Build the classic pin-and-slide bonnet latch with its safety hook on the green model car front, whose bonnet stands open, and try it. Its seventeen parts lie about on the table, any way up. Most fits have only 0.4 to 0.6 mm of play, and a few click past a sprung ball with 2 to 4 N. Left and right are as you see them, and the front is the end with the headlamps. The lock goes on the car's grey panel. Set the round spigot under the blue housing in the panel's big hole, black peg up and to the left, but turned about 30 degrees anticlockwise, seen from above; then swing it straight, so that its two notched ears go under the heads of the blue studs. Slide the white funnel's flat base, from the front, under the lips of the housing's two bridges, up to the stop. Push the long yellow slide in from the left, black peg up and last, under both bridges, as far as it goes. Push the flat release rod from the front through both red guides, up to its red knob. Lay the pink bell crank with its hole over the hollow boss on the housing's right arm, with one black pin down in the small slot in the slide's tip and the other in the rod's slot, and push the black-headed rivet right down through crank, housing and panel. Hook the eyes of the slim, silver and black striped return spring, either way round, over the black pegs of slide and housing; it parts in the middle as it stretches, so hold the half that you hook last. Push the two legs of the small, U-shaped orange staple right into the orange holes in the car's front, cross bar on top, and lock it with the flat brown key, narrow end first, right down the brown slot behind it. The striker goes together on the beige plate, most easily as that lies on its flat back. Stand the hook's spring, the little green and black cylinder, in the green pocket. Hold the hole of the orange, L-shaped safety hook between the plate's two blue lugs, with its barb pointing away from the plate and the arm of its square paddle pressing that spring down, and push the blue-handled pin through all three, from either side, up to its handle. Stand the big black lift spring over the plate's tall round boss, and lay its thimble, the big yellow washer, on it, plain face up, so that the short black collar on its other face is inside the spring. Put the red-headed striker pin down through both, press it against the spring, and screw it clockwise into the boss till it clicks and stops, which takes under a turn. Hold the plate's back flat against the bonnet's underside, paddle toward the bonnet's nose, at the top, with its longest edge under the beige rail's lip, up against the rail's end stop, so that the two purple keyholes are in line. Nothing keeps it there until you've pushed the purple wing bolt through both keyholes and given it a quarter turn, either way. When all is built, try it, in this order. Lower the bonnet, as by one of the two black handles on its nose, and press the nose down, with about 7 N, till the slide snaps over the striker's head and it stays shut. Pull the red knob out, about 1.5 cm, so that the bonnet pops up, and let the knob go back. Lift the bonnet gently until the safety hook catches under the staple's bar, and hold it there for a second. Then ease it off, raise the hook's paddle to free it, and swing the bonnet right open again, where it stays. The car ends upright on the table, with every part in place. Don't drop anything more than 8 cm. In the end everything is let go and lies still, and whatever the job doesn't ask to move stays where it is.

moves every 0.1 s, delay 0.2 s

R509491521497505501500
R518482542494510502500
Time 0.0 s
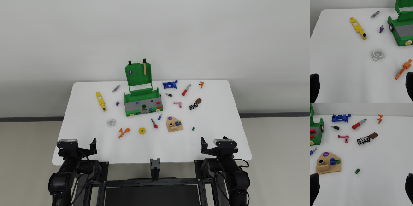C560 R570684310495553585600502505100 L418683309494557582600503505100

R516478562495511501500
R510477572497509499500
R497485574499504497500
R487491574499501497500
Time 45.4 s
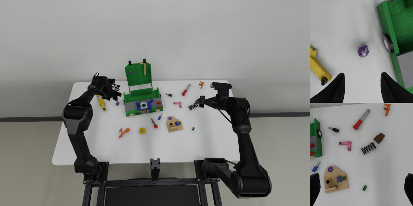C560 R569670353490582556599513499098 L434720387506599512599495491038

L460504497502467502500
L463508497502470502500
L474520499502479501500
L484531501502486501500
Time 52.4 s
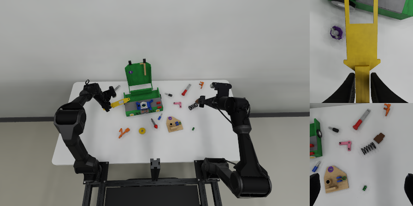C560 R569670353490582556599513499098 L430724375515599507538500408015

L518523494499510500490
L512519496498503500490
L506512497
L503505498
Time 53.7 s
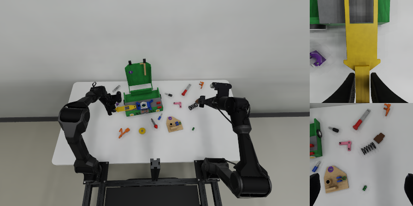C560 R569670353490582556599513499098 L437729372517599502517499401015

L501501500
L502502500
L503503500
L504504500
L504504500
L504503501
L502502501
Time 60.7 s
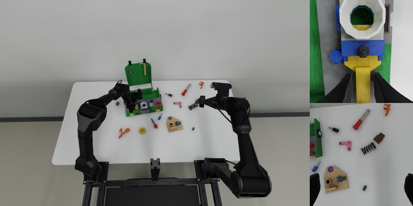C560 R569670353490582556599513499098 L467731378516599503518500402023

R497508508498490493500 L498495499
R495516516497481486500 L497490499
R493522523496473481500 L496482499
R494523528496471479500 L495477498
R494522529496470478495 L490465498501498500500
R494521529497470478495 L485455499502497499500
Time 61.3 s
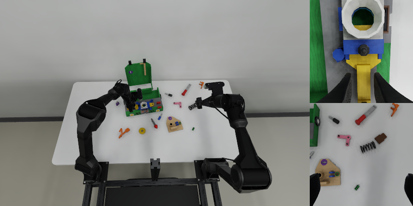C560 R567676357491586551598500518098 L467729378516599504517501402023

R494522529497469478490 L475446498505494498500
R494522529497469478492 L467443497507491498500
R493522529497469478488 L461444491509489497500
R493522529497470478491 L458448486509489497500
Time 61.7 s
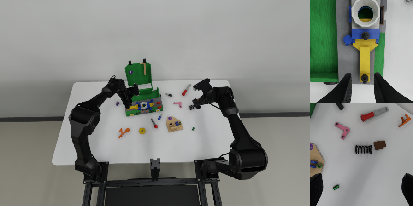C560 R564684365495590543584480551090 L462714378517598509521505402023

R493522529497470478488 L458451480509488497500
R494522529497470478492 L458452477510488497500
R494522529497470478489 L459454472510488497500
R494522529497470479492 L460456469511487498500
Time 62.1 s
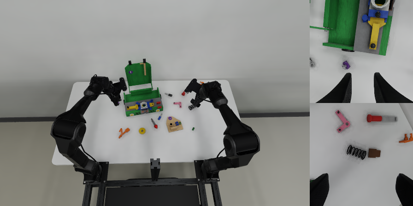C560 R562692373503592539555466576076 L448696375518595524534517407023

R493522529496470479488 L462459465512487498500
R493523529496469478491 L463462461512486498500
R493523528496469478489 L466467458512486498500
R493522528496469478492 L468470457512486498500
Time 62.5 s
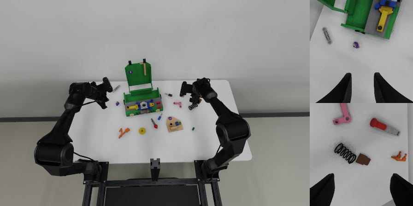C560 R560700382511592537518462591062 L435681365516590540547529417023

R493522529496470479489 L480483471507491499500
R493522529497470479491 L491493485503496499500
R493523529497470478488 L499500494
R493523528496469478492 L501502497
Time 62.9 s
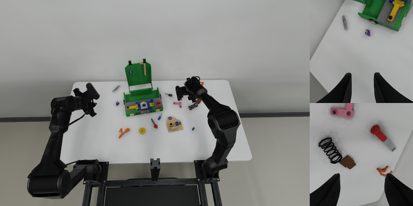C560 R557708390520591537477467592049 L425671353510584554558539428023

R493523529496469478494 L501501498
R493522529496469478500 L501501498
R494525528496472480500 L501501498
R496527528497474481500 L501500498
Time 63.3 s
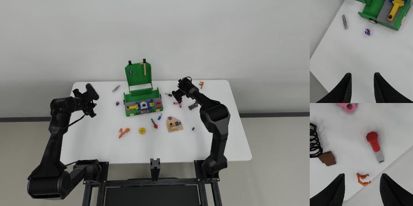C560 R555717399527587541441481579039 L425671353510584554558539429023

R501532525498481486500
R504537522499487491500
R504525515499494495500
R504512509500498498500
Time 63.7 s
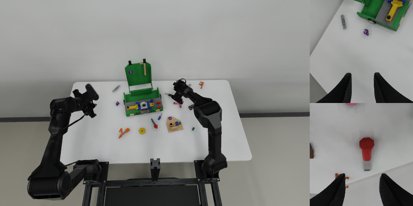C560 R554727406531583546420496560039 L425671352511584553559538428023

R504502505
R504499504
R505499503
R504499503
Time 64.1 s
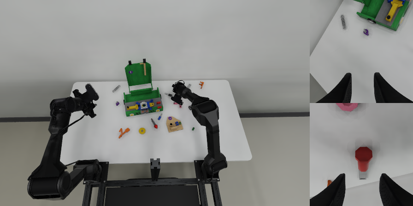C560 R554732408531583547418498557039 L425671352511584553559538428023

R504500502
R502501502
R501501500
R501501500
hold
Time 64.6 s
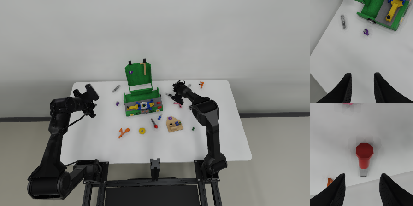C560 R555731409531583547418498557039 L425671352511584553559538428023

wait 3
R502507504
R503515508500499499500
R504518511
R504517511
R503513509
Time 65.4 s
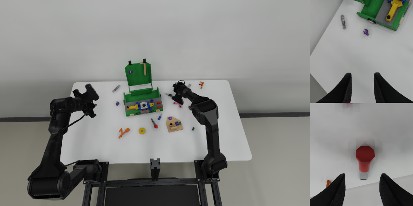C560 R555735411532583547418499557039 L425671352511584553559538428023

R502510508
R502508507
R502506506
R502505505
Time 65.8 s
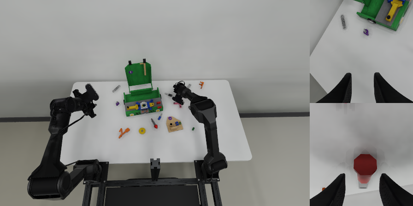C560 R557740413532582547418500557039 L425671352511584553559538428023

R502505505
R502506505
R501504504
R500502503
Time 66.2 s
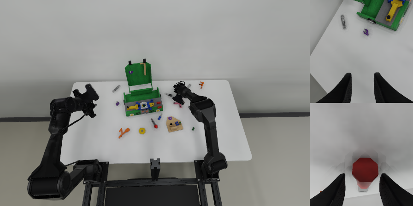C560 R558742415532582547418500557039 L425671352511584553559538428023

hold
hold
hold
R499499501501500500461
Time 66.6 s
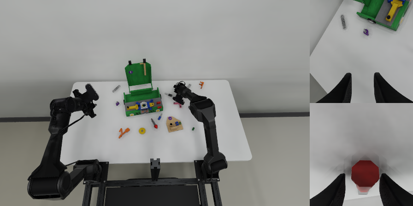C560 R558743415532582547418500557039 L425671352511584553559538428023

R500499500501500500461
R500499500501500500476
R499500499500500500483
R500500499500500500483
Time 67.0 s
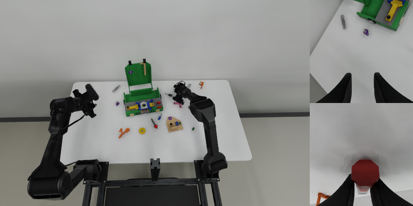C560 R558743416532582548418499557017 L425671352511584553559538428023

R500500498499500500483
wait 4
R500495499
R500490499
R500483500
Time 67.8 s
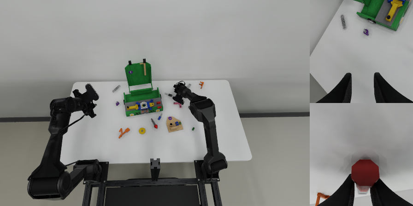C560 R558743416532582548418499557017 L425671352511584553559538428023

R500475500
R494468490501497500490
R487462480502494500490
R475471462503488499490
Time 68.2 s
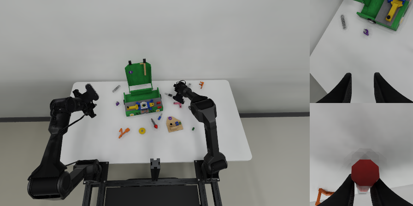C560 R558739415531583547417499556017 L425671352511584553559538428023

R463483449503483499490
R457492443504480500490
R455493442504479501490
R456492442504478501490
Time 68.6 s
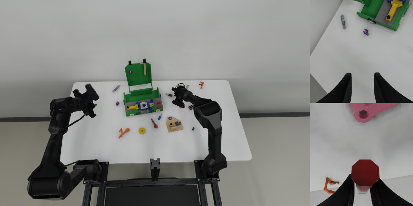C560 R551731401526582551411500545017 L425671352511584553559538428023

R456492442504479501490
R456493442504479501490
R457494441504479501490
R457494440504479500490
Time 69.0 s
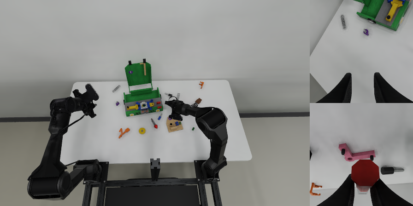C560 R537729380512581558402499522017 L425671352511584553559538428023

R457494440504479500490
R459499446504481500490
R463503453504483500490
R476510478503489500490
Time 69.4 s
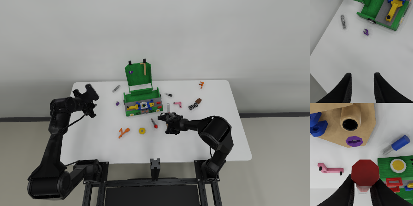C560 R522728359497579561400498497017 L425671352511584553559538428023

R487515500503495500490
R496513508
R498508506
R499502505
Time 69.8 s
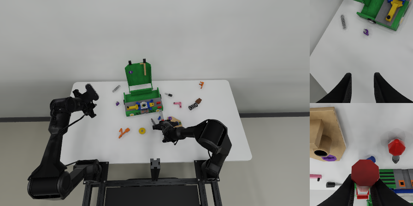C560 R515731351489578562401498484017 L425671352511584553559538428023

R499500504
R499500504
R499500504
R499499504
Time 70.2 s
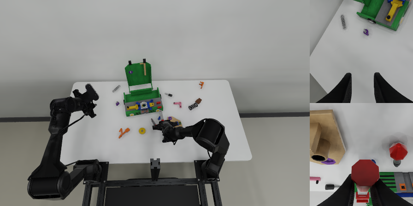C560 R514733352489578562401499484017 L425671352511584553559538428023

R500499503
R500499502
hold
hold
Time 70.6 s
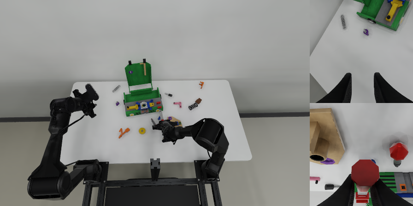C560 R514733352489577562401499484017 L425671352511584553559538428023

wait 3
R500500502
R499500503
R499500504500499500490
R499500504
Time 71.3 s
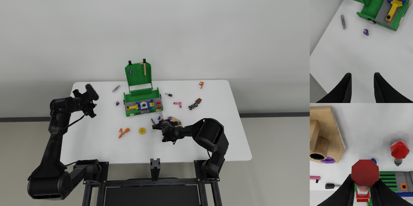C560 R514733353489577563401499484017 L425671352511584553559538428023

R499501504500498499490
R498501504
R498501502
R498501500
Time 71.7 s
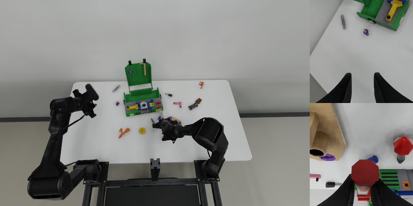C560 R514732355490577564401499485017 L425671352511584553559538428023

R498502498
R498502498
R498501498
R498501498
R498501498
R499501499
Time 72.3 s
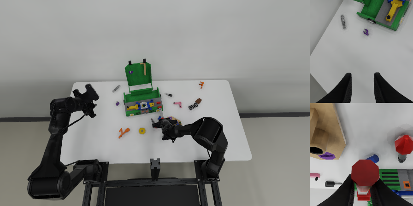C560 R514733355490576564401500484017 L425671352511584553559538428023

hold
hold
hold
R500500500
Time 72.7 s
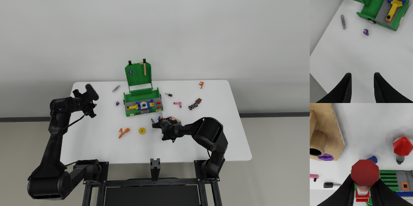C560 R514733355489577563401500483018 L425671352511584553559538428023

R501500499501500500490
hold
hold
R502501499
R502501499
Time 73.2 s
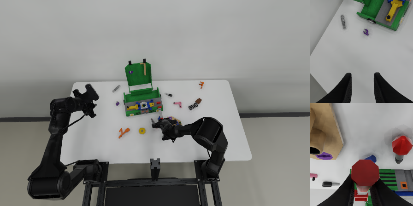C560 R513733355488577563402499482018 L425671352511584553559538428023

R502501498
R502501499
hold
hold
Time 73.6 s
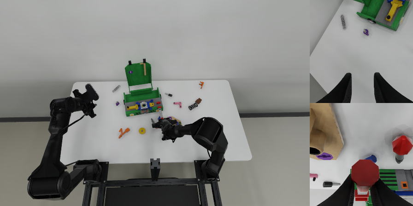C560 R514733355488577563401499483018 L425671352511584553559538428023

hold
hold
R499500499
R498501498
R499501499
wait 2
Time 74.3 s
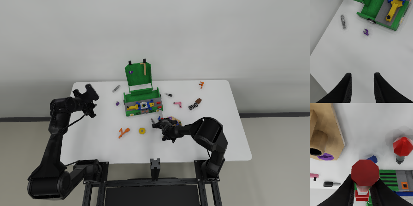C560 R514733355489576564402500483018 L425671352511584553559538428023

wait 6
R499500501
R499500502
R499499503
R499498504
R499498504
R498498507
R497498510
R497498511
R497498508
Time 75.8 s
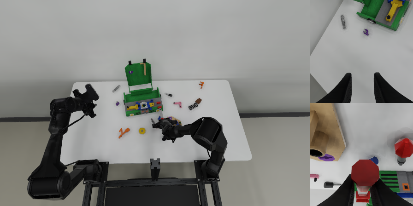C560 R514733355489576564401501483018 L425671352511584553559538428023

R497498508
R496498508
R497498508
R497498508
R496498508
R497498508
R496498508
R497498507
R497498507
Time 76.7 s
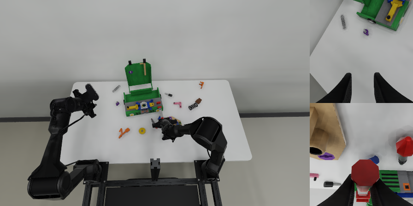C560 R514733356490576564402501483018 L425671352511584553559538428023

R497498508
R496498508
R496498507
R497498504
R498499502
R498499501
R499499499
R500499496500500500490
R501499496
R501499497
R500498498
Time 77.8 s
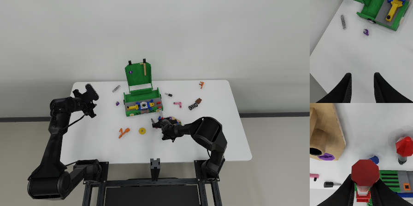C560 R514733356490577563401501483018 L425671352511584553559538428023

R499497499
R498496499500501502490
R499496500
R499496500
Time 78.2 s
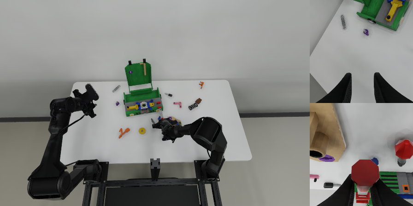C560 R514734355490577563402501483018 L425671352511584553559538428023

R499496500
R499496500
R499496500
R499497500
R499498500
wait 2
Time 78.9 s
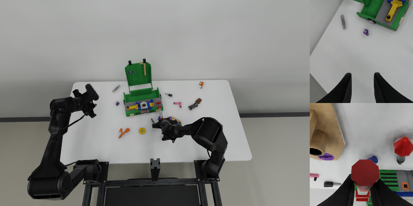C560 R514733355489576564401500483018 L425671352511584553559538428023

hold
hold
R499501499
R499502499
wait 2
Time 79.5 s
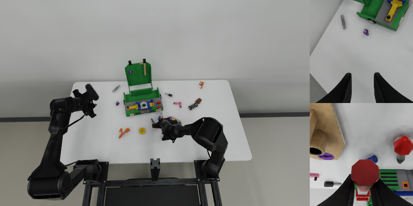C560 R514733355489576564401500484018 L425671352511584553559538428023

hold
hold
hold
hold
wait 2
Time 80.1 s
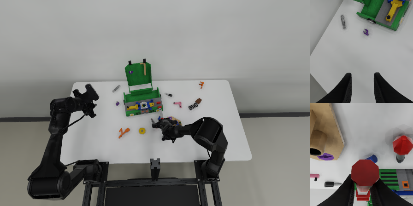C560 R514733355489576564401499484018 L425671352511584553559538428023

hold
hold
R500502499500499499490
hold
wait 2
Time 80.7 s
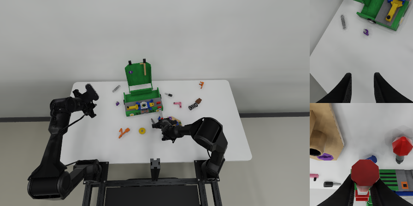C560 R514733355489576564401500483018 L425671352511584553559538428023

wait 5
R500499501
R501499502
R501500503
R500500503
R500500503500501500490
R500499504
R500498507
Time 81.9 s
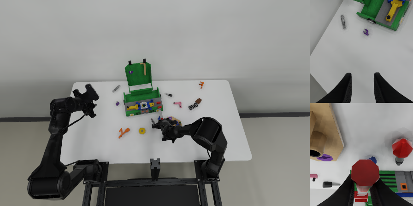C560 R514733355489576564402500482018 L425671352511584553559538428023

R499498510
R498497512
R497497509
R498496508
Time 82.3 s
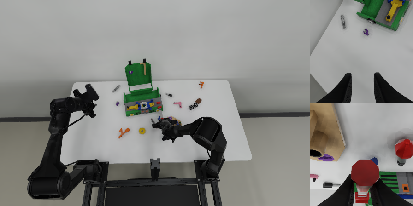C560 R514734355489577563402501482018 L425671352511584553559538428023

R498495508
R498495508
R498495508
R498495508
R499495508
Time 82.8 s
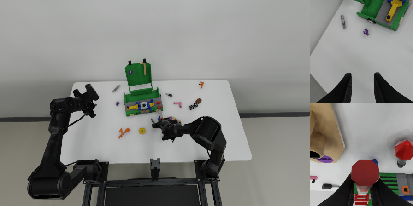C560 R514734355489577562402501482018 L425671352511584553559538428023

R499496508
R499495508
R499495508
R499495507
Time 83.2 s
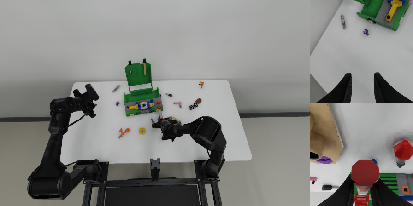C560 R514734356489578562402500483018 L425671352511584553559538428023

R500495507
R499495506
R499495506
R500495506
R500495506
R499496506
R500496505
R500496504
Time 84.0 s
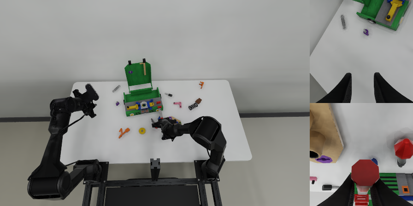C560 R514734356489578562402500483018 L425671352511584553559538428023

R500497503
R500497503
R500497503
R500497502
R500497502
R500498502
R500498501
R500498501
R499498501
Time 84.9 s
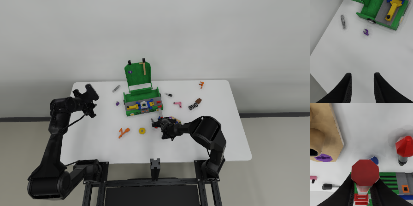C560 R514734357489577562401500483018 L425671352511584553559538428023

hold
hold
hold
hold
hold
